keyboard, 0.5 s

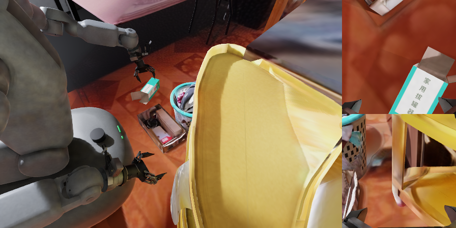R -45 683 281, 68 58 45, 56 -1 -83, 97. L -152 760 888, 25 97 -4, -97 25 -5, 97. Camera 918, 0 78 62, 100 0 0

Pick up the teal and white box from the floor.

L> d16 f25 w61 i12 e23 j10
